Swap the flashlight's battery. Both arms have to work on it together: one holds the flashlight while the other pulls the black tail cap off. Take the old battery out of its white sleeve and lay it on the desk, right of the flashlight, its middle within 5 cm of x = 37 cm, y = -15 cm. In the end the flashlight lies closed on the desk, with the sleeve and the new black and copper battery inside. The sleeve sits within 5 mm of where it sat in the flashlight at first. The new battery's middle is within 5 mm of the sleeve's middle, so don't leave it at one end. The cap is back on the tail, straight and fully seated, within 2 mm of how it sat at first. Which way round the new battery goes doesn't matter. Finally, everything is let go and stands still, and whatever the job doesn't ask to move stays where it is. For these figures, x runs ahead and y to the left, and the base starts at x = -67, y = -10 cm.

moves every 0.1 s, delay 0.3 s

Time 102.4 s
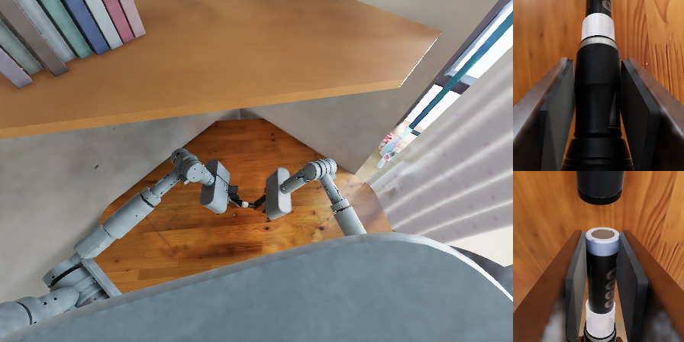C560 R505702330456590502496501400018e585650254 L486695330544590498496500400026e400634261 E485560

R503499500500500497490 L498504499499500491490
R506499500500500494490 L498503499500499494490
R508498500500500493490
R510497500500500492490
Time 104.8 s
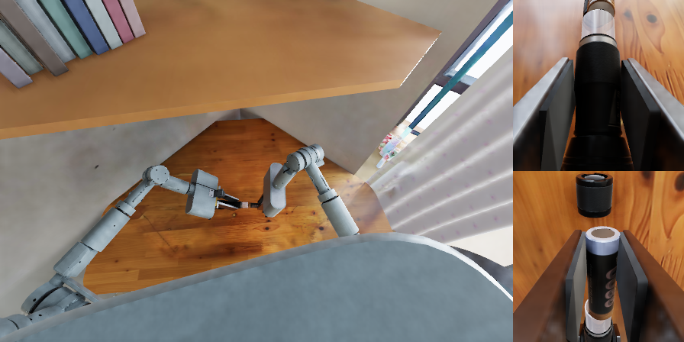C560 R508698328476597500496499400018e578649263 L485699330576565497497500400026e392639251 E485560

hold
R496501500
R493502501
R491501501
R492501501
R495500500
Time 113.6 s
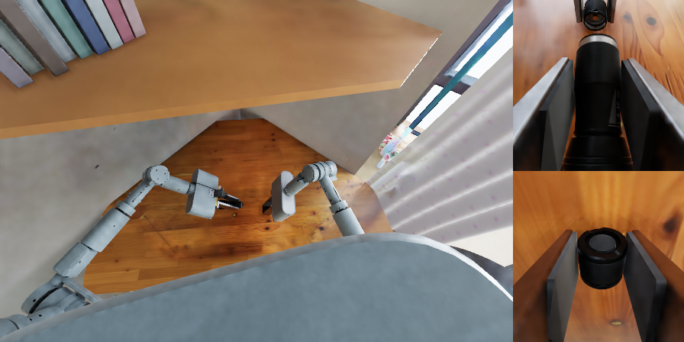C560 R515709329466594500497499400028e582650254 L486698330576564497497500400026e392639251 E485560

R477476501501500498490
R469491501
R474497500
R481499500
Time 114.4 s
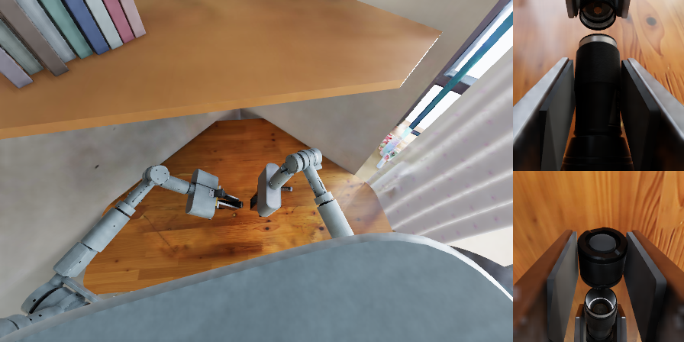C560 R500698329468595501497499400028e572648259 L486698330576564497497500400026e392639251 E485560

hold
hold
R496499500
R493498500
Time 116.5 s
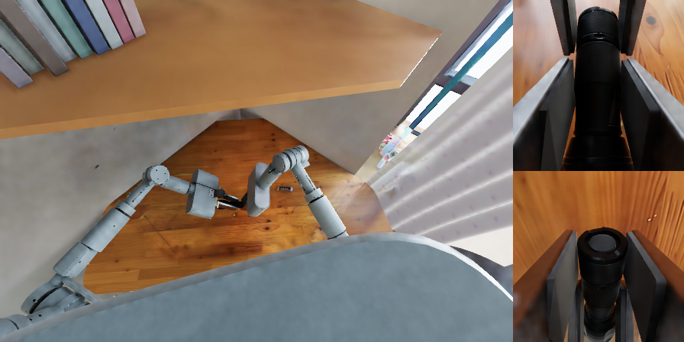C560 R493698329468595501497500400028e571648264 L486698330576565497496500400026e392639251 E485560

R500500500500500500524
R500500500500500500515
hold
R507497500
R515495500
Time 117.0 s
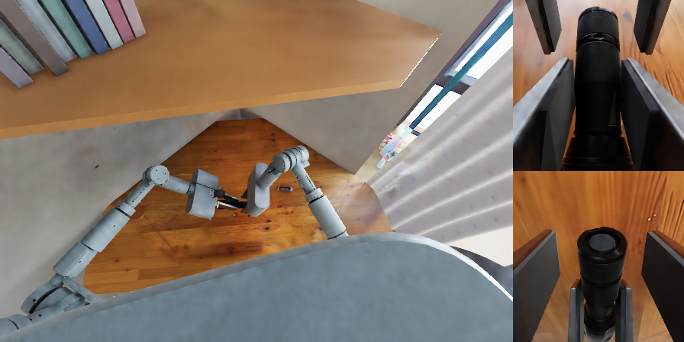C560 R493698329468595501497500400051e572648263 L485698329576565497496500400026e392639251 E485560

R524490501
R530485500
R532480500 L503503502
R531477500 L507506504500500501490
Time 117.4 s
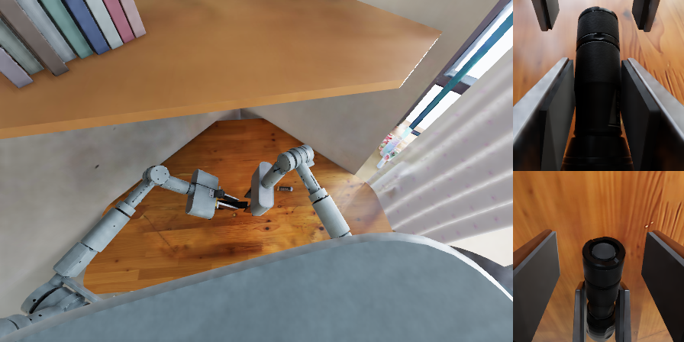C560 R499695329468595501497500400051e575648263 L485699329576565497496500400026e392639252 E485560

R522483501 L511510505500500503490
R515489501 L514512507500501503490
R507494500 L515513508500501503490
R502499501 L515513509500500504490
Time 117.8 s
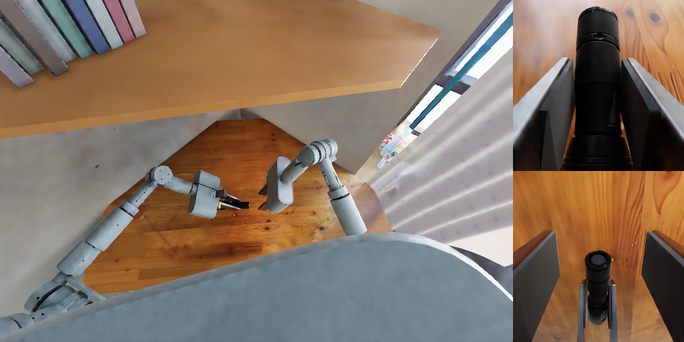C560 R512686329468595501496500400051e581649263 L489702331574567497497499400026e396638254 E485560

L512512506
L508511503500501502490e503493511
L504509501e497494509
L500507501
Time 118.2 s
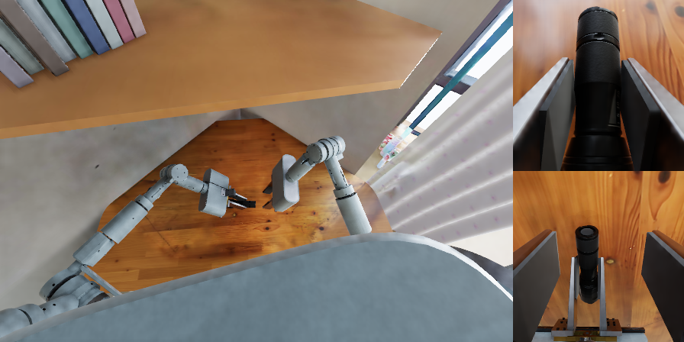C560 R513685329468595501496500400051e582649263 L495708334571570497496499400026e400636259 E485560

L499504500500500500529
L500501500500500500529
L500500500500500500520
hold
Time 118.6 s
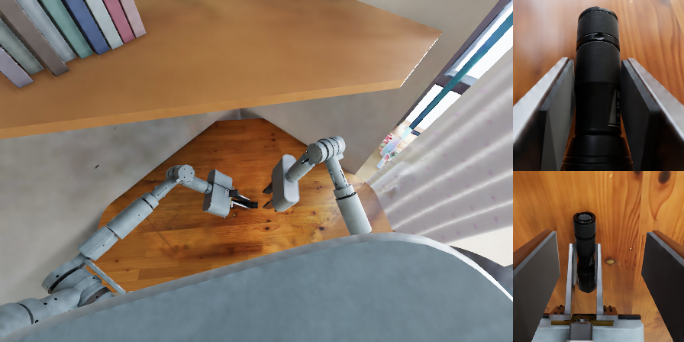C560 R513685329468595501496500400051e582649263 L495710334571571496496499400034e401635261 E485560

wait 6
L500492500
L500483500
L498474501
L496467501
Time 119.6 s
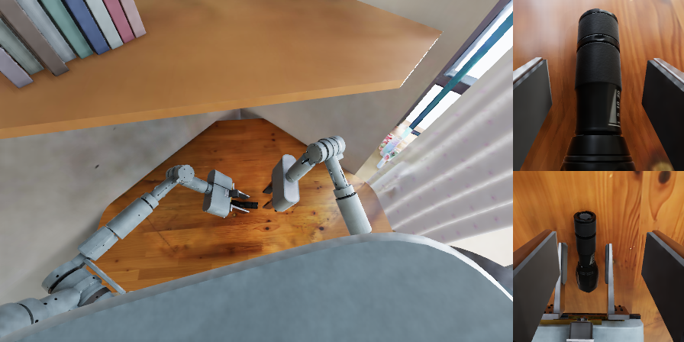C560 R513685329468595501496500400051e582649263 L496707334571570497496499400054e400635261 E485560

L488466501
L481467501
L483475501e480496502
L489483501e485496502
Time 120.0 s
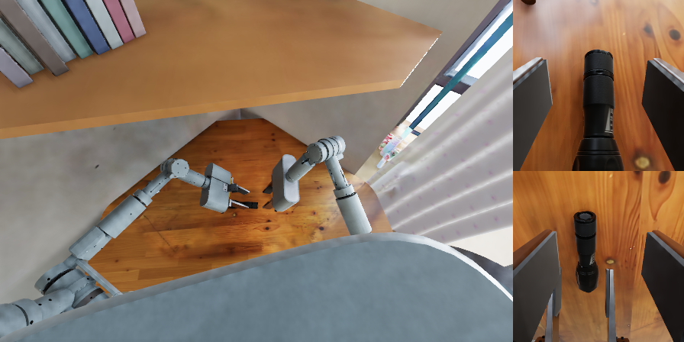C560 R513685329468595501496500400051e582649263 L493695334571570496496499400054e396635260 E485560

L494493500
L498499501
hold
hold
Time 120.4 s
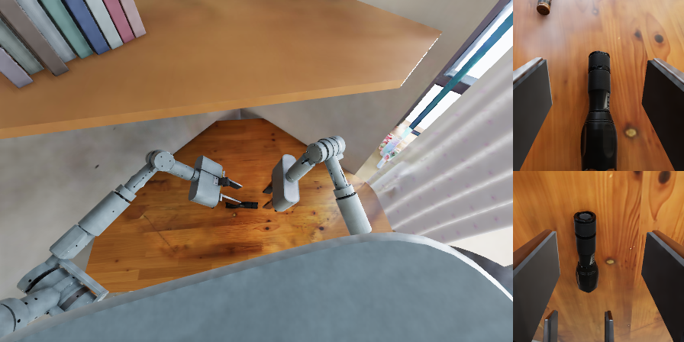C560 R513685329468595501496500400051e582649263 L488687335571570497496500400054e390633261 E485560

hold
hold
hold
hold
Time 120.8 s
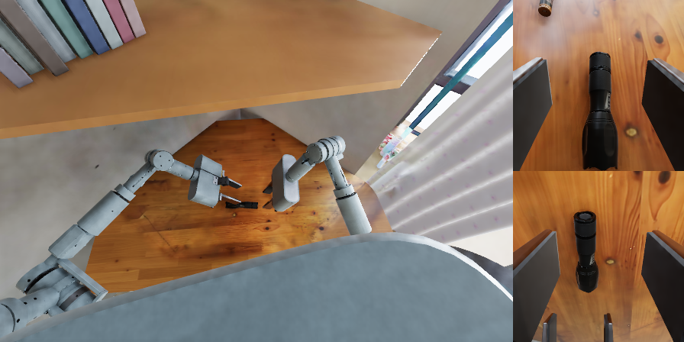C560 R513685329468595501496500400051e582649263 L488687335571570497496500400054e390633261 E485560

hold
hold
hold
hold
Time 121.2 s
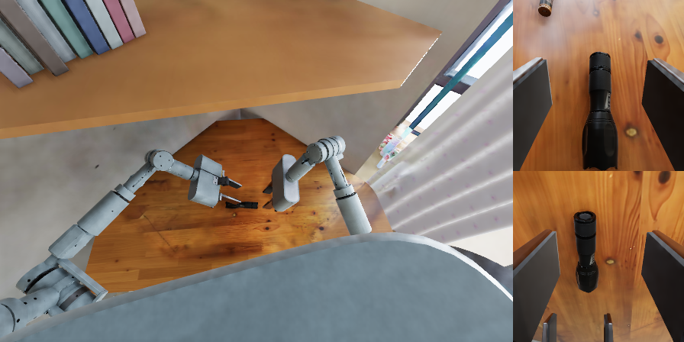C560 R513685329468595501496500400051e582649263 L488687335571570497496500400054e390633261 E485560

hold
hold
hold
hold
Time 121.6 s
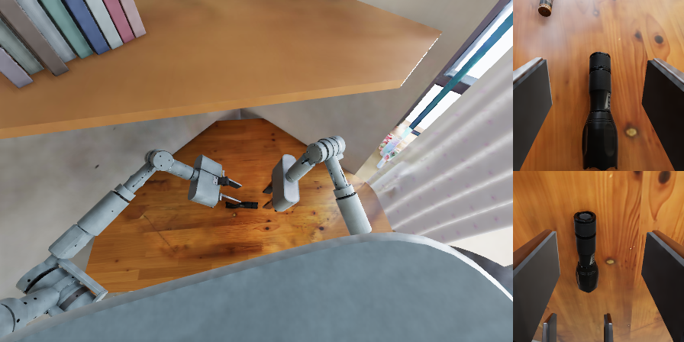C560 R513685329468595501496500400051e582649263 L488687335571570497496500400054e390633261 E485560

done
